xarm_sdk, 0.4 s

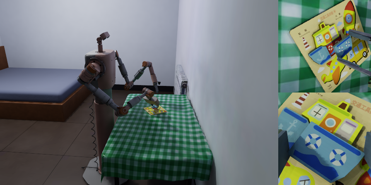R 479 100 46, 31 60 -74, 87 -49 -3, 56. L 492 225 155, 30 -49 -82, -1 -86 51, 78. Camera 513 -1776 863, -10 93 -34, 99 10 0
right.set_servo_cartesian([479.3, 100.2, 45.7, -178.0, -42.6, 59.5])
right.set_gripper_position(615)
left.set_servo_cartesian([491.9, 224.8, 155.4, 148.0, -14.9, 8.7])
left.set_gripper_position(849)

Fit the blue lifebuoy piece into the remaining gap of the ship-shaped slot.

right.set_servo_cartesian([477.0, 103.8, 38.5, -177.7, -42.5, 59.5])
right.set_gripper_position(565)
left.set_servo_cartesian([492.0, 225.1, 155.2, 148.0, -14.9, 8.7])
